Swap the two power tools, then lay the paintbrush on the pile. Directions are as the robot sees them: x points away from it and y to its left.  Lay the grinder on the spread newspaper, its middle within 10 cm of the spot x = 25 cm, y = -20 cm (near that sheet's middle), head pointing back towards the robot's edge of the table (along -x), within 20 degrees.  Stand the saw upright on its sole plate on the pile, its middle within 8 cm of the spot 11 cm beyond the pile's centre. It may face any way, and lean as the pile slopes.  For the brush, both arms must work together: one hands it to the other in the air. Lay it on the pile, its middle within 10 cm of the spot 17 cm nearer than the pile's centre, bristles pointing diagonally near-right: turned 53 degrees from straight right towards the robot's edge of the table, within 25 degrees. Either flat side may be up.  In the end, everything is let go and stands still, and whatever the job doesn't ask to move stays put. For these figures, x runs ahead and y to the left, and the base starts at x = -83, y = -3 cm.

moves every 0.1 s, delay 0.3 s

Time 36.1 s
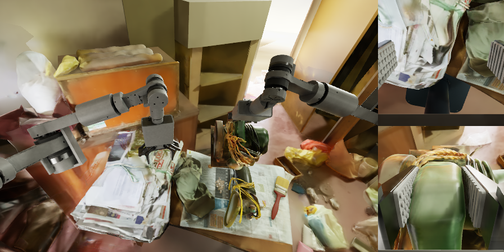C540 R553610389508573568599498490037e619560337 L478639360497600504597502524078e416579330 E500539

R499496502 B499508519
R499495503 B499508520
R499495503 B499508520
R499496503 B499508520
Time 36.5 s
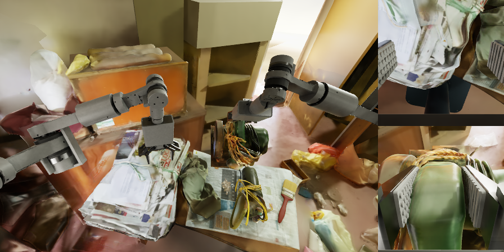C540 R553610389508573568600498490037e619560337 L478639360497600504597502524078e416579330 E500539

R499496503 B499508520
R499495502 B499505514
R499495502 B499503508
R499496503
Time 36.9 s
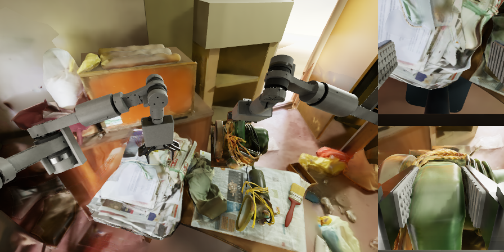C540 R553610389508573568599498490037e619560337 L478639360497600504597502524078e417579330 E500539

R499495503
R499495502
R499496502
R492496504 L495494490502510500500
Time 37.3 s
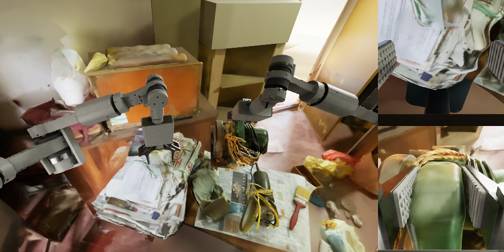C540 R553610389508573568599498490037e619560337 L478639360497600504597502524078e416579330 E500539

R484495506 L489488480503520499500
R477495508501498500490 L487486478502522498500
R473495509500496501490 L486486479502522498500
R467495509500492501490 L487486479502522498500
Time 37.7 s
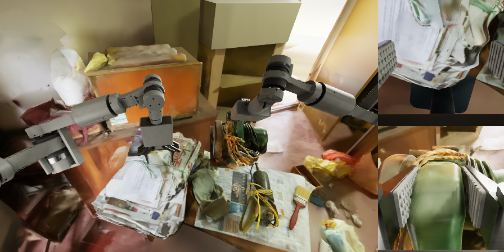C540 R552611389508573568599498490037e618561337 L478638358498600506599501517078e415580331 E500539

R463496510500490501490 L488486479502521498500
R462496510500490502490 L491486479503521498500
R462495510500489502490 L493486479503522498500
R461495510499489501490 L497490484502522498500
